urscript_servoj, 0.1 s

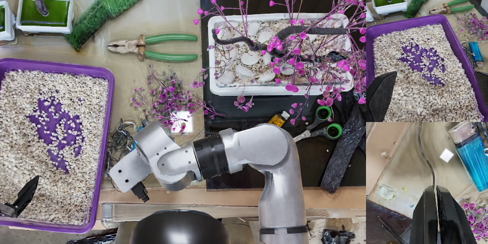R joints -103 -15 78 -13 15 70 74, 201 49 36, 1 1 -100, 78 62 1, 2. L joints 36 63 99 -36 -58 84 -64, 161 279 169, 74 -33 -58, -36 -93 6, 82. Camera 94 4 892, 20 1 -98, 3 -100 0
servoj([-1.8039, -0.2681, 1.3626, -0.2323, 0.2555, 1.2149, 1.2926]) # right
rq_move(250) # right
servoj([0.6243, 1.1018, 1.7303, -0.6265, -1.0185, 1.4711, -1.1169]) # left
rq_move(0) # left

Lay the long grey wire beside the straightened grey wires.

servoj([-1.8076, -0.2701, 1.3556, -0.2304, 0.2604, 1.2157, 1.3023]) # right
rq_move(255) # right
